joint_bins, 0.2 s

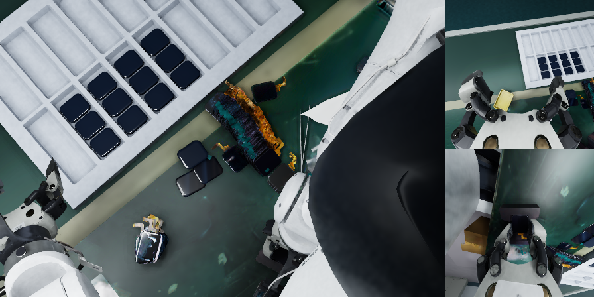R joints -15 -68 -27 -121 -39 -2 67, 141 -8 36, -7 16 -98, 93 38 0, 32. L joints 88 -58 -82 -127 63 17 -56, 458 247 219, 82 -11 -56, -14 -99 -1, 120. Camera 171 104 1068, 16 -14 -98, -65 -76 0

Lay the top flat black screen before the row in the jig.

128 128 128 128 128 129 129 97 128 128 128 128 128 128 128 255
